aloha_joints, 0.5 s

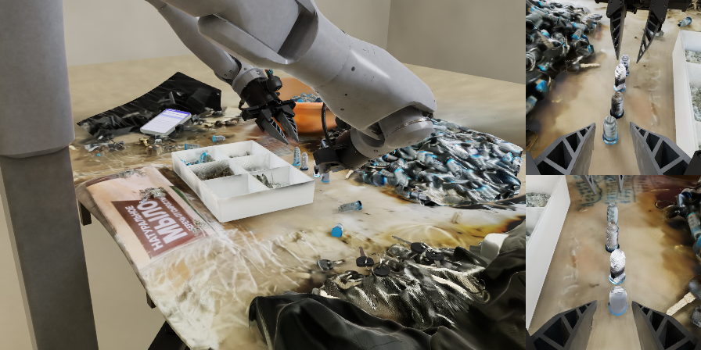R joints -35 -63 7 -29 40 -17 63, 502 -135 29, 10 74 -66, 99 -14 0, 28. L joints 14 -76 53 -41 -94 -24 -44, 509 5 49, 11 -79 -60, -99 -13 0, 28. Camera -125 -849 396, 51 77 -37, 83 -55 0
[0.252, -1.329, 0.930, -0.717, -1.646, -0.414, -0.774, 0.36, -0.611, -1.093, 0.130, -0.506, 0.695, -0.298, 1.093, 0.35]

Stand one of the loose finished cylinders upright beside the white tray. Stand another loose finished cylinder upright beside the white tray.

[-0.148, -1.185, 1.059, -1.320, -1.646, -0.030, -0.385, 0.36, -0.354, -1.019, -0.085, -0.783, 0.345, -0.189, 1.212, 0.36]
